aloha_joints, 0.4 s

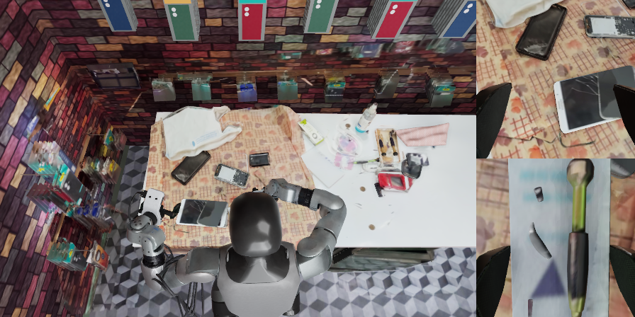R joints -74 -44 70 -6 27 32 53, 227 0 41, -17 50 -85, 96 29 -2, 73. L joints -4 49 54 -43 1 84 -82, 218 287 173, 75 -28 -60, -35 -94 -1, 82. Camera -127 40 1065, 49 1 -87, -1 -100 -2
[-0.074, 0.857, 0.941, -0.749, 0.020, 1.460, -1.439, 1.00, -1.289, -0.761, 1.221, -0.112, 0.466, 0.555, 0.918, 0.90]

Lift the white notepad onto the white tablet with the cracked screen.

[-0.074, 0.857, 0.941, -0.749, 0.020, 1.460, -1.439, 1.00, -1.336, -0.428, 1.113, -0.035, 0.476, 0.902, 0.783, 0.86]
